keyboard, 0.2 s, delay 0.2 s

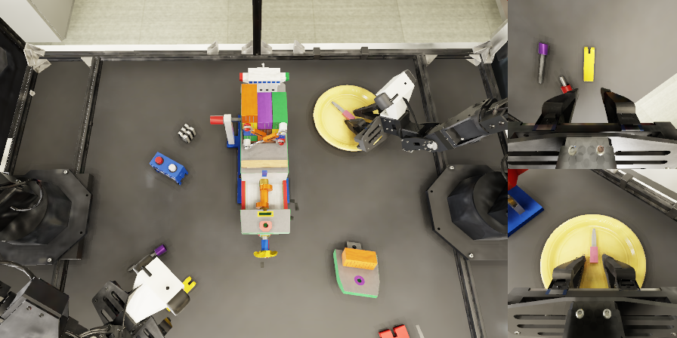R 236 668 355, -53 64 56, 72 0 69, 30. L -179 611 -70, 14 98 12, 74 -2 -67, 38. Camera 684, -1 95 32, 100 1 0

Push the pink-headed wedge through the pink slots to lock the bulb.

R> x1
